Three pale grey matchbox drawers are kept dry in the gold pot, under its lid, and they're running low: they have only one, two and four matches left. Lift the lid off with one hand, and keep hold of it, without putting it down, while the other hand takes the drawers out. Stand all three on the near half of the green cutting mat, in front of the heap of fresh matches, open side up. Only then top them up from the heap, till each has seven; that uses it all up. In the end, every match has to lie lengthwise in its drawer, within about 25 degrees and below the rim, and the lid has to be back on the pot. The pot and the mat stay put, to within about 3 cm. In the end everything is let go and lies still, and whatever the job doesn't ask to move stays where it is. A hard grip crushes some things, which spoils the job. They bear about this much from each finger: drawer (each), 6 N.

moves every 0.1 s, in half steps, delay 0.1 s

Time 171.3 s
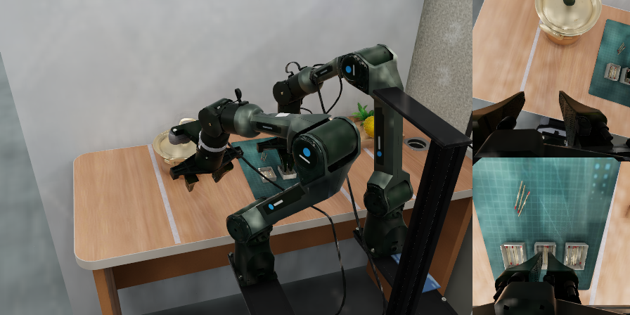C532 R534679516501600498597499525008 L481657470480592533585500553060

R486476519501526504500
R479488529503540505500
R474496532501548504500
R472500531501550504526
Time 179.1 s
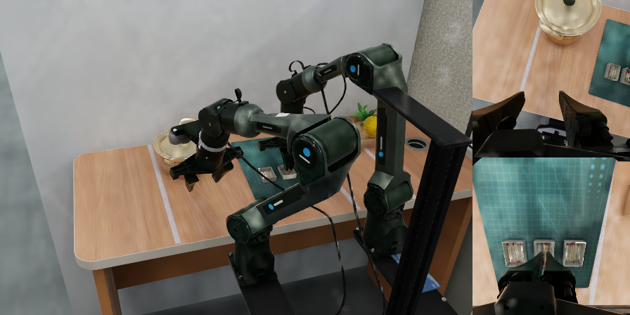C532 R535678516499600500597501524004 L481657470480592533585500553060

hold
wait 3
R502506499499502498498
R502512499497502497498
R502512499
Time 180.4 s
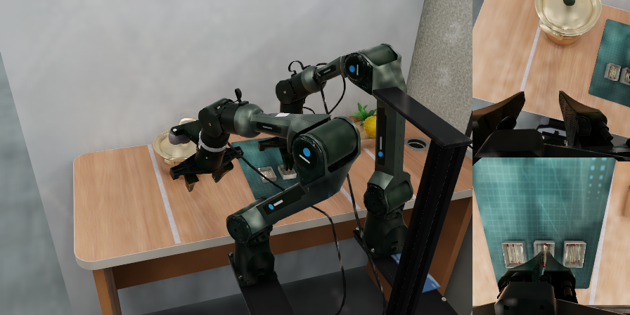C532 R535678516500600500597500524003 L481657470480592533585500553060

hold
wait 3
R500504500498500499498
R502506499497500497498
R502506499
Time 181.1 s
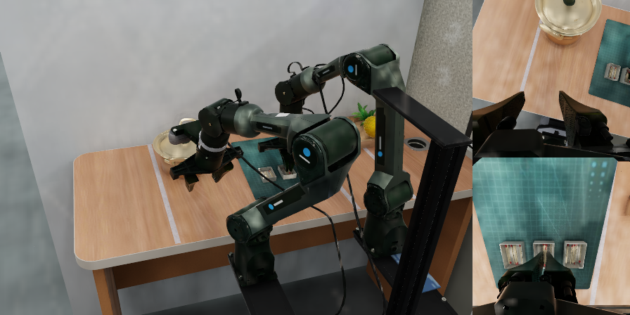C532 R535679516500600499597500524003 L481657470480592533585500553060

hold
R502500499498500499514
R502500499500500500508
hold
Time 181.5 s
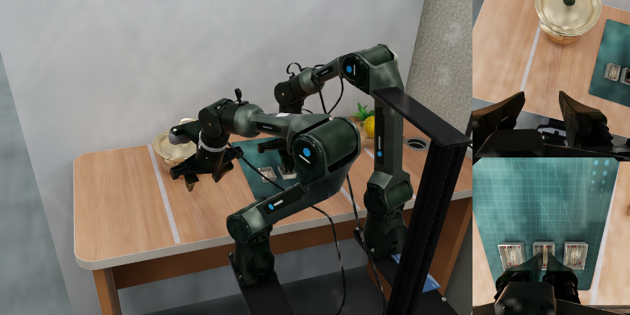C532 R535680516501600498597500524010 L481657470480592533585500553060

hold
hold
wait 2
R501480498
R501460498
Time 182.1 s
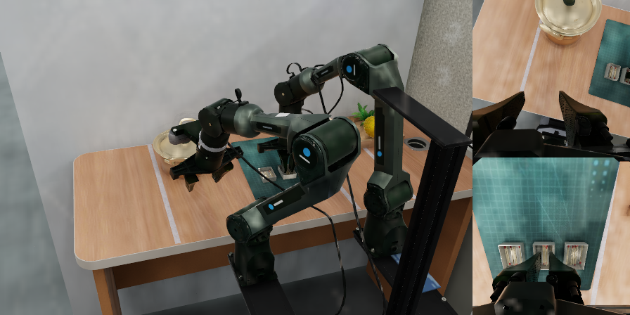C532 R535680516501600498597500524011 L481657470480592533585500553060

R499454498
R496458499
R499464481
R501470467
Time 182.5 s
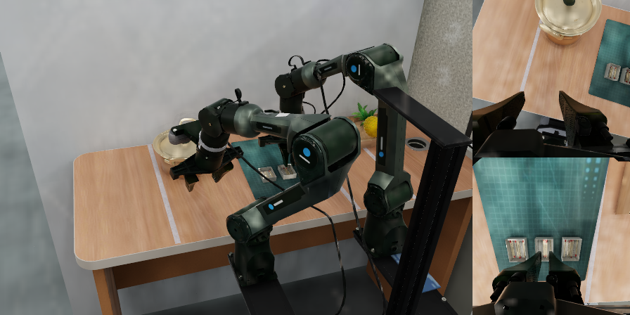C532 R535674515501600498597499524011 L481657470480592533585500553060

R504474464501502502500
R507486460499504502540
R508492465499504502540
R505496468499502502534
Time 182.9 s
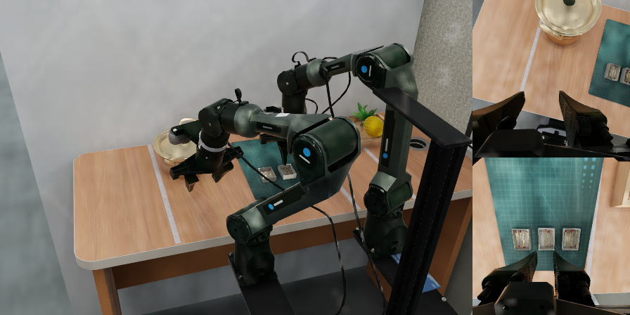C532 R535670510500600499597500524035 L481657470480592533585500553060

R501496473499502502515
R500496477499502502505
R500498479
R500498479
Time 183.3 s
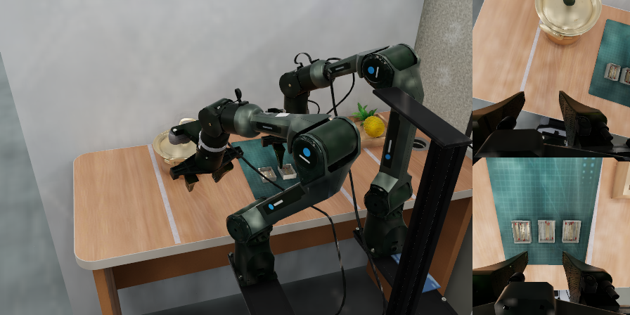C532 R536669507500600499597500524059 L481657470480592533585500553060

R499498481
R500498487
R498500491
R498500493
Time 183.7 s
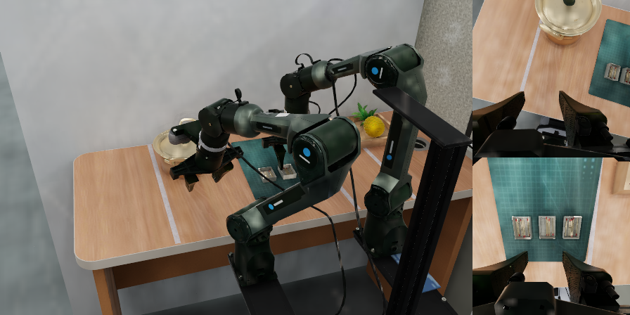C532 R536669505500600500597500524059 L481657470480592533585500553060

R498500493
R497500495
R499500496
R499500496
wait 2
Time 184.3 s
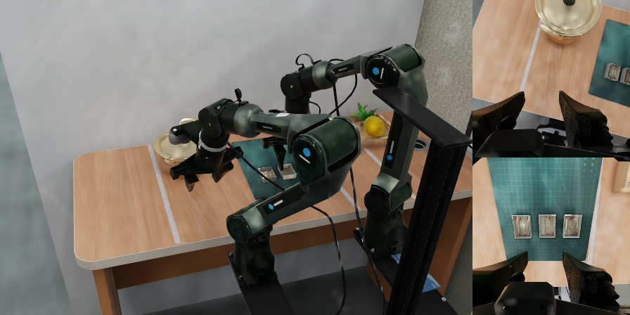C532 R536669504500600499597500523059 L481657470480592533585500553060

hold
hold
hold
hold
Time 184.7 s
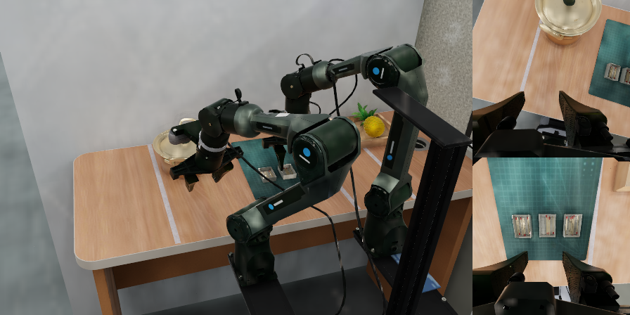C532 R536669504500600499597500523059 L481657470480592533585500553060

hold
hold
hold
hold
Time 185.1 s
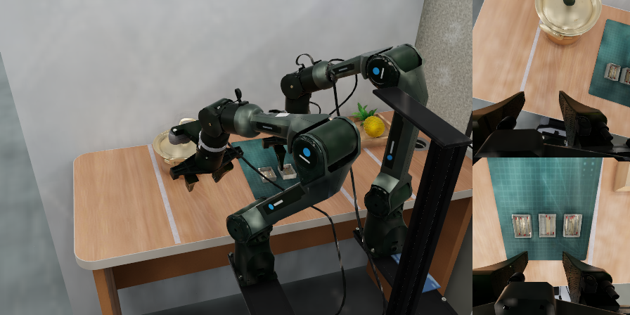C532 R536669504500600499597500523059 L481657470480592533585500553060

hold
hold
hold
hold
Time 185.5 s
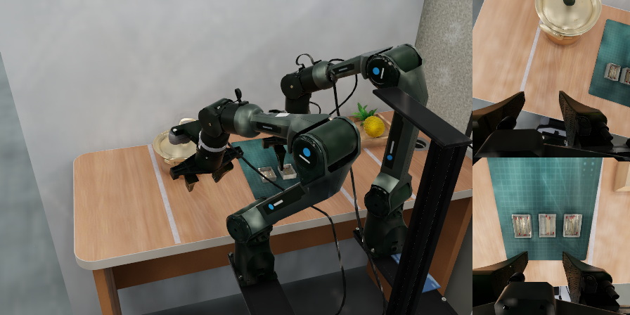C532 R536669504500600499597500523059 L481657470480592533585500553060

done
